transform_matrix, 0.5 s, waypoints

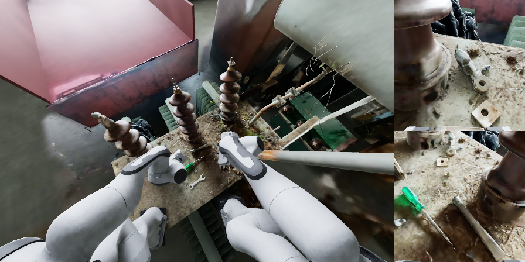R 387 -191 213, 17 54 -82, 96 -28 1, 52. L 357 145 149, 43 40 -81, 66 -75 -2, 36. Camera 209 -42 962, 39 -3 -92, -9 -100 0
right matrix: 0.226 0.959 0.169 0.387 0.793 -0.282 0.540 -0.191 0.566 0.012 -0.824 0.213; gripper: 0.052
left matrix: 0.617 0.657 0.433 0.357 0.521 -0.753 0.402 0.145 0.590 -0.022 -0.807 0.149; gripper: 0.036

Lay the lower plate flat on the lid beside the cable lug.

right matrix: 0.243 0.958 0.152 0.379 0.802 -0.286 0.524 -0.195 0.545 -0.005 -0.838 0.213; gripper: 0.053
left matrix: 0.608 0.659 0.443 0.381 0.528 -0.752 0.395 0.120 0.593 -0.006 -0.805 0.094; gripper: 0.025
